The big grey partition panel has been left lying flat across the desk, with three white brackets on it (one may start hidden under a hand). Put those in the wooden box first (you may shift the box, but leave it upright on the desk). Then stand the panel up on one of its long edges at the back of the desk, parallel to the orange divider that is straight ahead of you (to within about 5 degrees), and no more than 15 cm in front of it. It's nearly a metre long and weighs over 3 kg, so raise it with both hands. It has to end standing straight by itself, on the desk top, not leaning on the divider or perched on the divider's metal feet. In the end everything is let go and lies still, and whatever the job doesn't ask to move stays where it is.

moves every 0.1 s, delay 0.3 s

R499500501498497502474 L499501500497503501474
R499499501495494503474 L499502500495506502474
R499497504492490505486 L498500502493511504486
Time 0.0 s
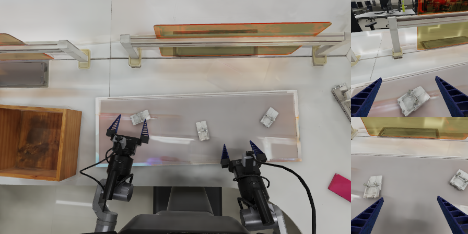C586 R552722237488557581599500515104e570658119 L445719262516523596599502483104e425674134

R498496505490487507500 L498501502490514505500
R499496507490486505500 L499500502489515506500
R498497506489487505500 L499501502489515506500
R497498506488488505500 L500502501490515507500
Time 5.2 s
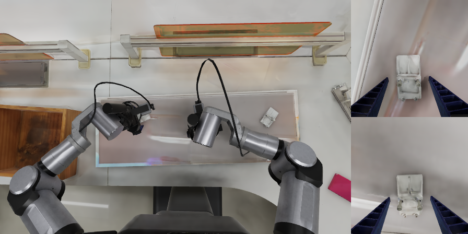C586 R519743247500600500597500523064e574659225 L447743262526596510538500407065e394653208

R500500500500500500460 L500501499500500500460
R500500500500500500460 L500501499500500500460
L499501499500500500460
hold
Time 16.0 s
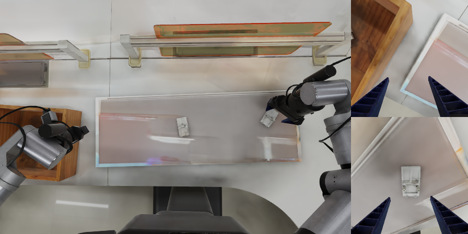C586 R593731265492599489581500441077e603641215 L394713241484598509586509550077e375619185

L537506505499504498500
L536506504499504499500
L536506504499504499500
L536506504499504498500
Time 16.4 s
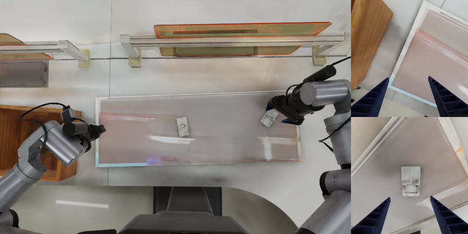C586 R593731265492599489581500441077e603641215 L409716243487599508588507546077e378632191

L535506504499503498500
L535506504499503499500
L534506504499504499500e515510524
L534506504499504499500e515505524
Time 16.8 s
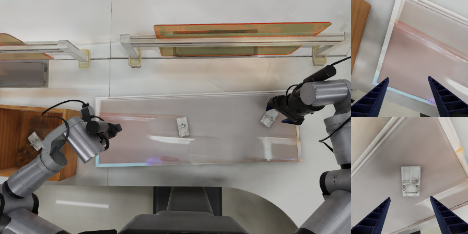C586 R593731265492599489581500441077e603641215 L422718244490599507590506542077e382641198

L534506505499503499500
L534507505499503499500
L533507504499503499500
L534506504499503499500e520502523
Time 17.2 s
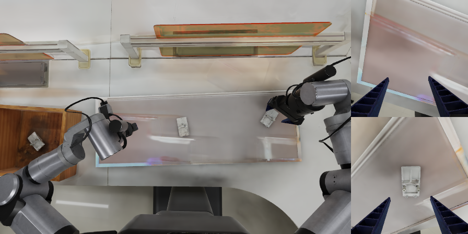C586 R593731265492599489581500441077e603641215 L437720246492599506592505538077e389646207

L534506504499503499500e520499524
L533506505499504499500
L534507504499504499500
L533507505499503499500
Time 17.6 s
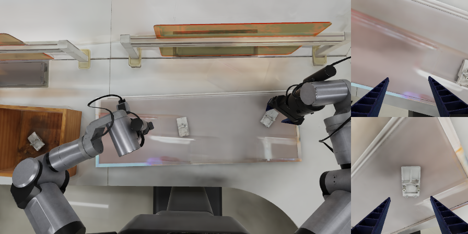C586 R593731265492599489581500441077e603641215 L452723247494600505594504534077e399651216

L533507504499503499500e525498519
L532506505499503499500e525495519
L533506505499503499500
L534507504499503499500
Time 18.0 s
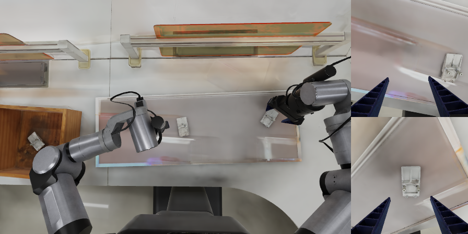C586 R593731265492599489581500441077e603641215 L466725249496600503596503529077e410654223

L532507505499503499500
L527506505499503499500
L519504503e517494509
L516503503e514492509
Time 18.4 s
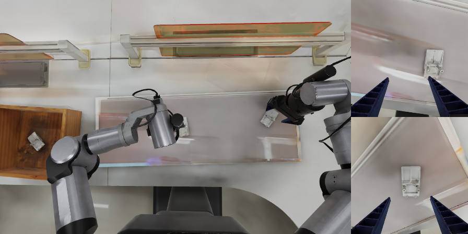C586 R593731265492599489581500441077e603641215 L481728250498600502597501524077e421653229

L514503503500501500500
L513503501
L509503501499501500500
L507502501
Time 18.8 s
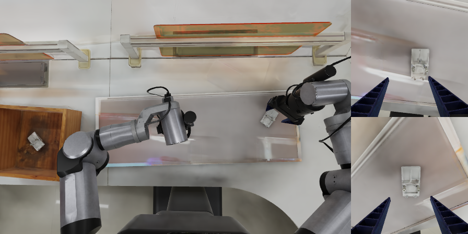C586 R593731265492599489581500441077e603641215 L490729251499600501598501522077e429653232

L506502501
L507502501500501500500
L507502501
L507502502e505495504
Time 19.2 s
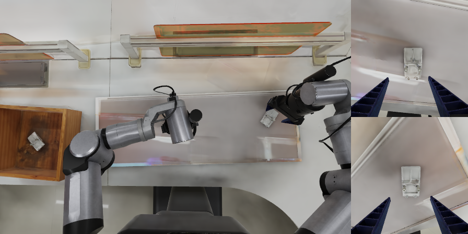C586 R593731265492599489581500441077e603641215 L493730252499600500598501521077e433653233

L505502501e503495503
hold
hold
hold
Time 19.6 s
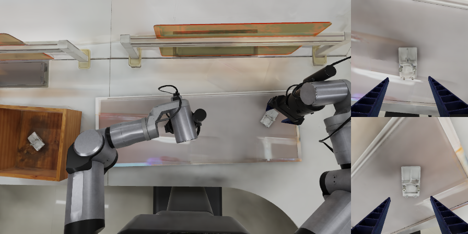C586 R593731265492599489581500441077e603641215 L496731252500600500598500520077e436652233

hold
R500510499 L499511500500501499500
R499519498500501500500 L499519499
R501515496 L497515497
R502512497 L499512498
R501513498 L499513499
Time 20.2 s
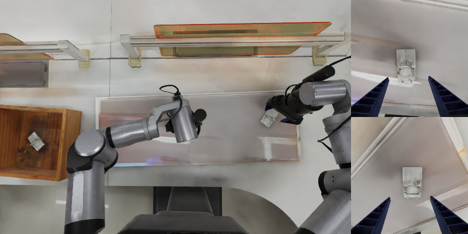C586 R592733265491599489581501441077e603642215 L497733253501600500598499519077e436652233

R501513497 L499514497
R502511497 L499511498
R502509498 L499509499
R501505498 L499505499
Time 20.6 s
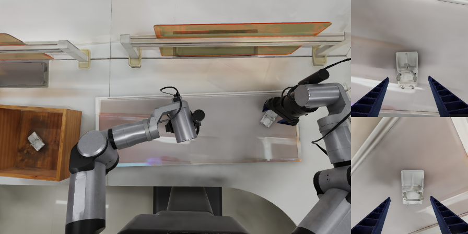C586 R592738264491599489580501440077e601645215 L497738252501600500598499519077e437655232

R501504499 L499505498
R502506498 L500506499
R502507498 L499507499
R502507498 L499507499
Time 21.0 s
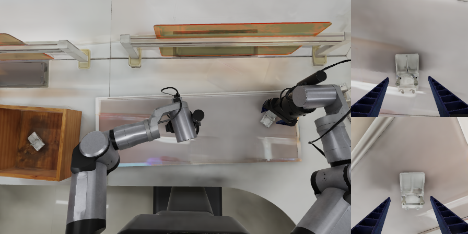C586 R592741264491599489580501440077e600646216 L496741252500600500598500519077e437656231

R501506498 L499506498
R502503498500501499460 L500503498500501501460
R502502499500501499460 L500502499500501501460
R502501499500500500460 L499501499500500500460
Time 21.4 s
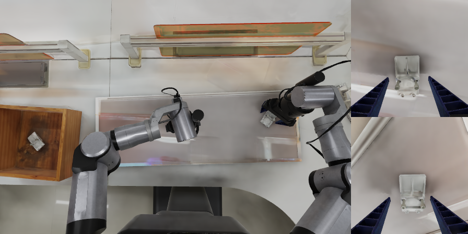C586 R592743264491599489580501440077e600647216 L496743252500600500598500519077e438656231

R502501499499500500460 L499500500500500500460
R502501499499500499460 L499500500500500500460
R501501499500500499460 L500500499500500500460
L500500499500500500460
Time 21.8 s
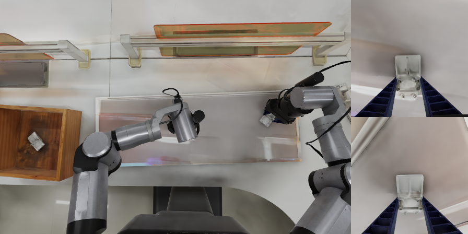C586 R592743263491599489580501440044e600647216 L496744252500600500598500519044e438657231

hold
hold
hold
hold
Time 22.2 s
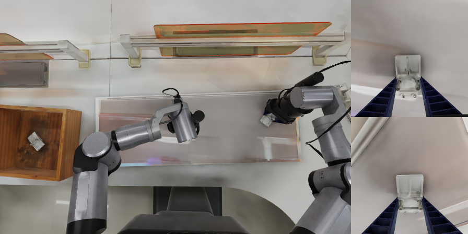C586 R592743263492599489580500440044e600647216 L496744252500600500598500519044e438656231

R500493500 L499489500
R500486500 L499478500
R498483501 L494470501500498499490
R494483501 L486469499500497499490
R494484501500499501490 L483471498501497500490
R489479500500498501490 L479479495501495500490
R484473500501497500490 L473486494500494499490
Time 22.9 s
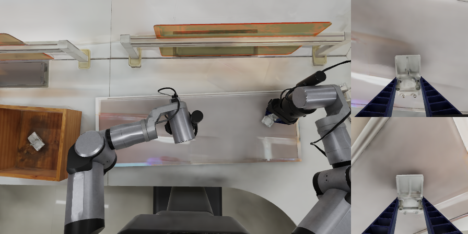C586 R592739263492599489580499440044e602645215 L493735251500600499598501521044e433654232

R479478501501496500490 L468491492500493499490
R478487499501496501490 L468492492500493500490
R477493498501496501490 L468492491500493500490
R478495497500496500490 L468492492500493499490
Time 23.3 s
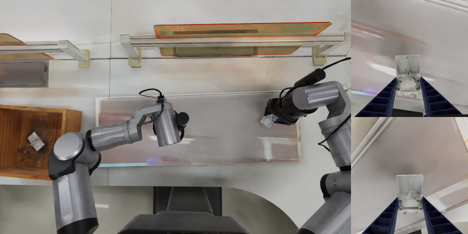C586 R587731262493599488581499442044e604642214 L482727249500600500596500530044e421650231

R477497497500495500490 L469492492500493499490
R476498499501495500490 L469492492500493500490
R477498498501496500490 L469492492500493500490
R477498497500496500490 L468493492500493499490
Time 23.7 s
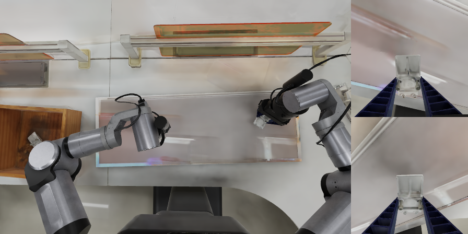C586 R578729261493599488584500446044e604641214 L468724246500600500592500540044e408647225

R477498497500496500490 L468493492500493499490
R477498498501496500490 L468492492500493500490
R477498498501496500490 L469492492500492500490
R477498498500495500490 L469493493500492499490
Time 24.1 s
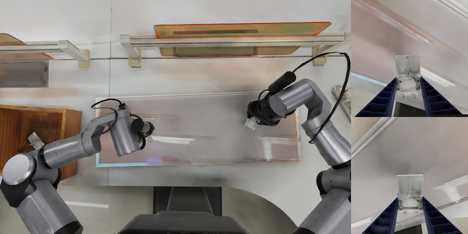C586 R569729259493599487587500451044e602643216 L454721243500600500587500549044e396642218

R477497498500495500490 L468493493500493499490
R477497498501496500490 L467492492500493500490
R477498497501496500490 L467492492500492500490
R477498497500496500490 L468493493500493500490
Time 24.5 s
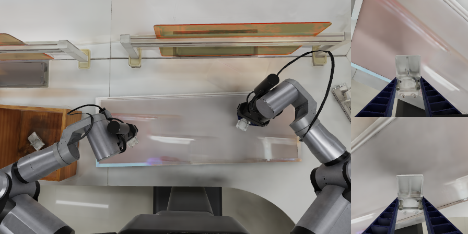C586 R560729258494599487590499456044e599644219 L440718240500600500581500559044e386634208

R477498498500496500490 L467493493500493500490
R477498498501496500490 L467492493500492500490
R477498497501496500490 L467492493500492500490
R477498497500496500490 L466493493500492500490
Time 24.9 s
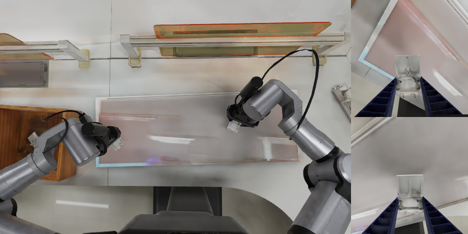C586 R550728257495599487592499461044e595646221 L426715237500600500574500567044e379623198

R478498498500496500490 L465494494500492500490
R478498498501496500490 L465494494501492500490
R478498498501496500490 L465494494501492501490
R477498498500496500490 L464495492500492501490
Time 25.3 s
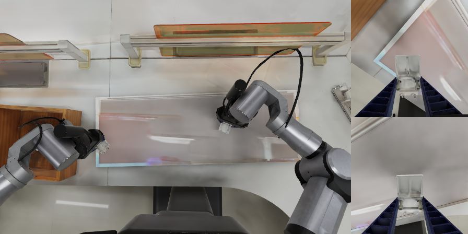C586 R540728255496599486594500467044e589648225 L410711234501600499565500576044e377609189

R478498498500497500490 L464496492500492500490
R479498498501497500490 L463497492500491501490
R479498498501496500490 L463498493500491501490
R478498498500496500490 L464498493500492500490
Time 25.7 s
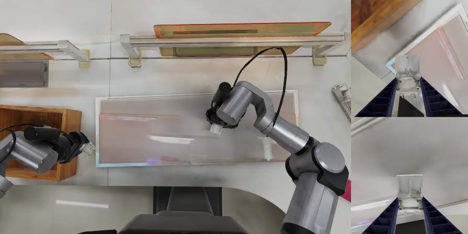C586 R532728254496599486596500471044e583649227 L398709232501600500558499582044e378600184

R478498498500496500490 L462498493500492501490
R478498498501496500490e484494509 L462498493500491501490
R478498498501497500490e484493509 L463499493500491501490
R478498498501496500490 L462500493500492501490
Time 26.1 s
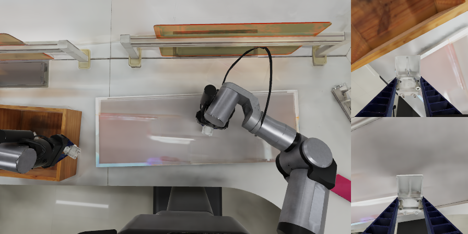C586 R523728253497599486597500476044e577650230 L384708229501600500548500588044e379594181

R478499497500496500490 L463501492500492500490
R478499498500497500490 L462501492500491501490
R479499498501497500490 L464506492500492501490
R478499498501496500490 L466511493500492500490
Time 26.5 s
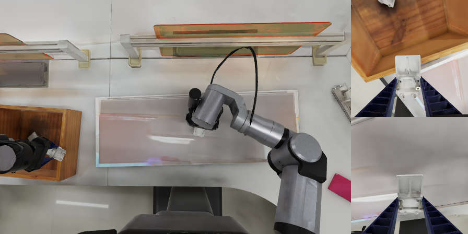C586 R512728251497599486598500482044e569649233 L367708225501600500537500593044e379594180

R478501498500496500490 L470519493500493500490
R479502498500496500490 L474525494500494501490
R483507499 L483531496500496501490
R485512500501498500490 L488533498
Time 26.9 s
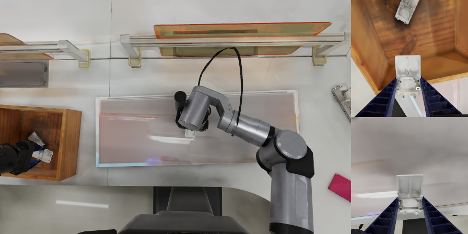C586 R504729250498599486599500487044e562650234 L355711223501600500528500596044e378599181

R489516500 L494534499500499500490
R491517499500498500490 L496535499
R496516500e491501499 L498533500e498533500
R499513501e495500500 L498529500e499530498
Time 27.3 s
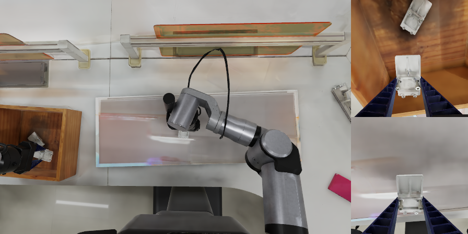C586 R496734249499599486600500491044e553652234 L349726222500600500524500597044e375611183

R500509502 L499521501
R499506500 L499516501
R500505500 L498514502
R500504501 L499513502
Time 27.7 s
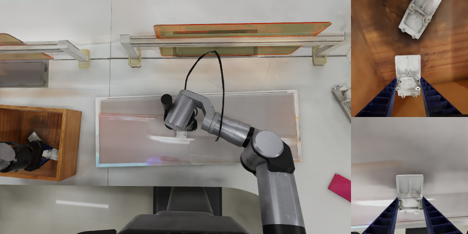C586 R496739249499599486600500492044e550653233 L349737221500600499524501597044e375622184

R499503501 L498510502
R499502501 L499507502
R499502500 L499506503
R499502500 L499506502
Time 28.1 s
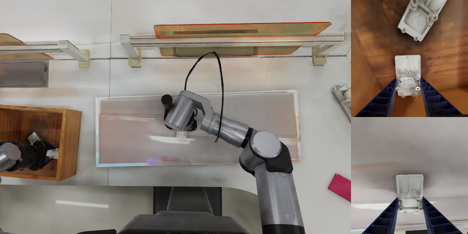C586 R496742249499599486600500492044e550653233 L349743221500600499523501597044e375627185

R499502500 L499505502
R500501501 L499505502
R500501501e499495503 L500506502
Re499495503 L500504502
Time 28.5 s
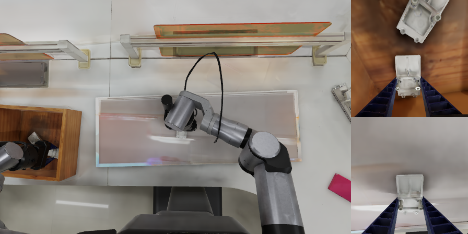C586 R495743249499599486600500492044e549654233 L349745221500600499523501597044e376630185

R500500502501500499518 L499501502501500500518
R500500502501501500518 L499500502501500500518
R500499501501501500515 L499500501500499500515
hold
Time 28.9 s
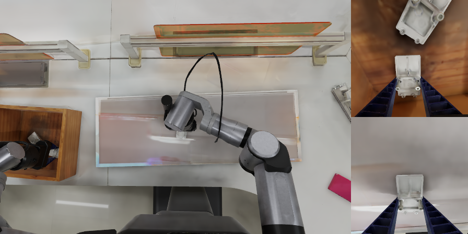C586 R495743249499599485600500493045e549653233 L349747221500600499523500597045e376631186

hold
hold
hold
hold
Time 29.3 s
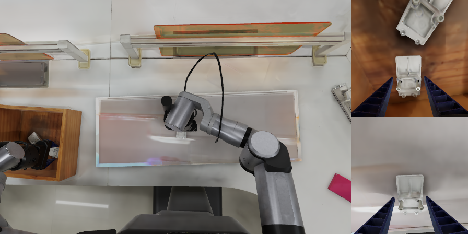C586 R495744249499599486600500492061e549653233 L348747221500600500523500597061e376631186

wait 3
R500492501 L500489500
R500484501 L500478500
R500476500500500501511 L499461499
R501473498500501502511 L502451498
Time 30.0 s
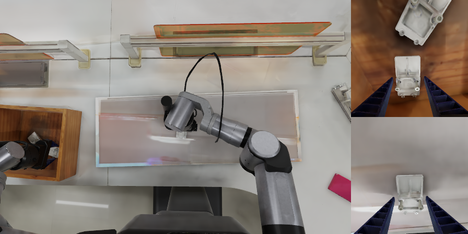C586 R495743249499599486600500492061e550652233 L349746222500600500523500597061e376630186

R503471497501502503506 L503447500500502500500
R505470495502503504500 L507449500
R508481493503504505500 L516461501500504500500
R510492491503505506500 L524472503499507500500
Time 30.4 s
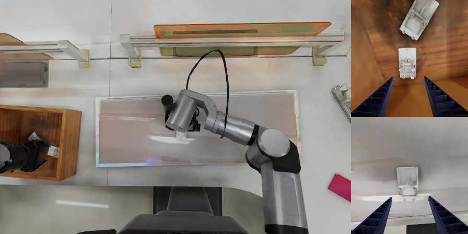C586 R497733249498599487599501490071e555649235 L348729222500600500522500597061e375616183

R511498490502506506500 L528479503499507499500
R513498489503507507500 L530485506500508500500
R517499487504508509500 L534492507500510500500
R518500486504509509500 L538497508500511499500
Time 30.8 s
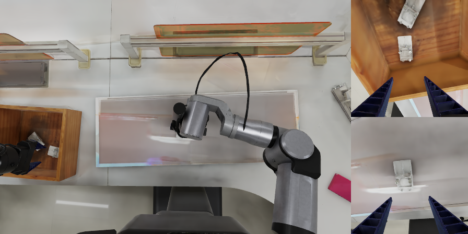C586 R501726247490599492598508482071e568647234 L355714223500600499528501596061e377600182

R518500485504509509500 L536499509501510499500
R518499485505509509500e541507469 L537501509501510499500
R519499484505509508500e539505466 L536501508500510500500
R518499483504509508500 L538502508500510499517
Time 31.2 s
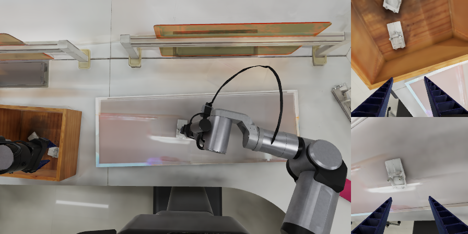C586 R508726243478598501593521470071e585649226 L368711225500600499541501591061e379595182

R519500484504509508500 L538503508500510499517
R520500484504510508500 L538504507500510499509
R520500484504510508500 L538504508500511499500
R520500484505509508500 L537504508500510499500
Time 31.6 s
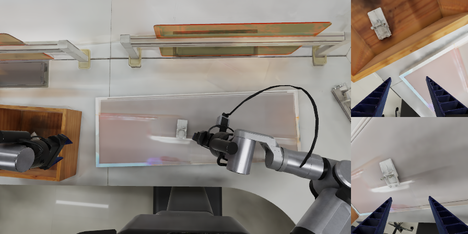C586 R517726237467593515584536459071e603648210 L384712228499600499554501584076e378598183

R520501484505509507500 L537504508501510499500
R520501483504509507500 L537504507501510499500
R520501483503509507500 L537505507500510499500
R521501483503509506500 L537505508500510499500e498539510
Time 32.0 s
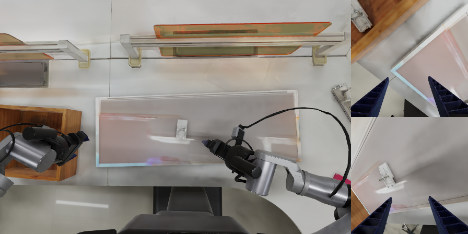C586 R525725233461588527574548452071e614644195 L397714231499600499564501577077e377604184

R522501484504509506500 L537505508501510500500e500540512
R522501484504509506500e506485456 L536506507500510499500
R522502484504509505500e502488455 L537505507500510499500
R523503485503510504500 L535505508500510500500
